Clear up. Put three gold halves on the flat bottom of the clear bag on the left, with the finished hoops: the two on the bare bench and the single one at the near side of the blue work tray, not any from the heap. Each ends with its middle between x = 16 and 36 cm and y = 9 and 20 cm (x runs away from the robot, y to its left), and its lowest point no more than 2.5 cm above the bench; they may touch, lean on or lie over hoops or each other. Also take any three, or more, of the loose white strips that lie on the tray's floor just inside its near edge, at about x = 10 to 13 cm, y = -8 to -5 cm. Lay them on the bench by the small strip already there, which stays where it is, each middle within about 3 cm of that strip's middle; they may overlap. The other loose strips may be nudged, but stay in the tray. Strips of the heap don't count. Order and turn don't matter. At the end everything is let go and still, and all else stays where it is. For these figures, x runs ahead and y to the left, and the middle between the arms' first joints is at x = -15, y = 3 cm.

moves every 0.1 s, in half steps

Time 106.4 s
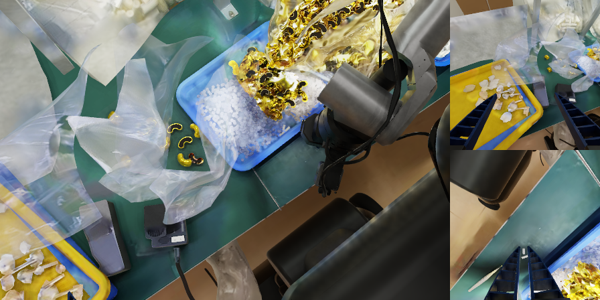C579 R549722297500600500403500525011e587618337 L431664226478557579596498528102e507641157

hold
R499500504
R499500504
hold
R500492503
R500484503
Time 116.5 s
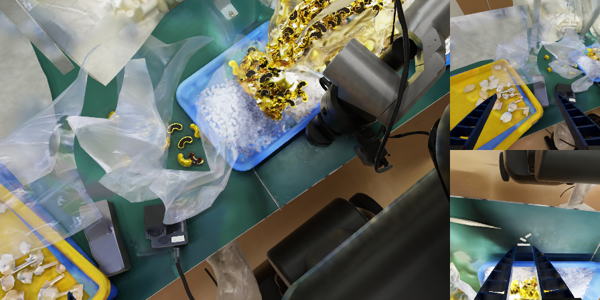C579 R548717304500600500424500435030e592611340 L431664226478557579596498528102e507641157

R504422545e510414523
R501380558e521372526
R497396548e521392516
R495450524e510450503
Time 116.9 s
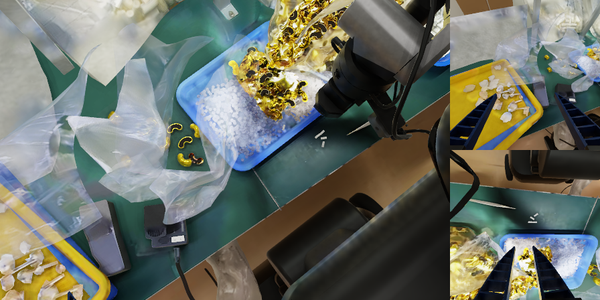C579 R548699312500600500423500436030e595593343 L431664226478557579596498528102e507641157

R498488506
hold
hold
hold
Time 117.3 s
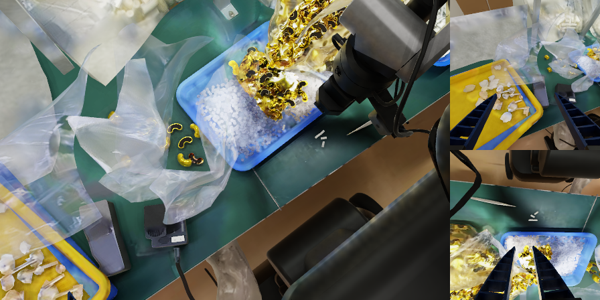C579 R548699313500600500424500435030e595592344 L431664226478557579596498528102e507641157

hold
hold
hold
hold
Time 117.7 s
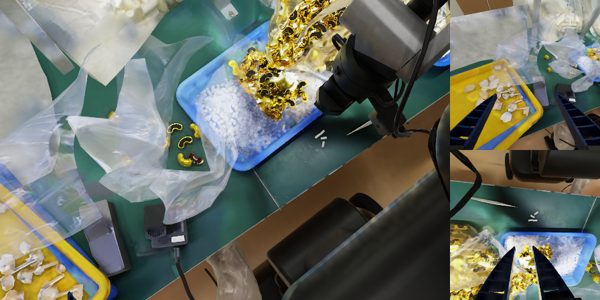C579 R548699313500600500424500435030e595592344 L431664226478557579596498528102e507641157

hold
hold
hold
hold
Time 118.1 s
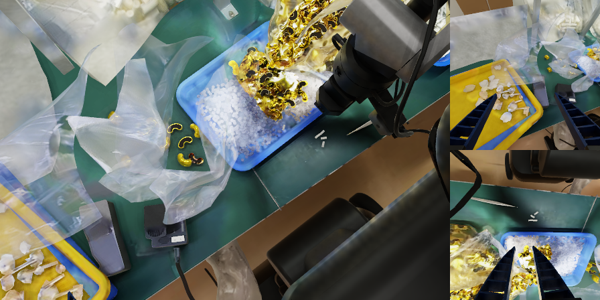C579 R548699313500600500424500435030e595592344 L431664226478557579596498528102e507641157

done
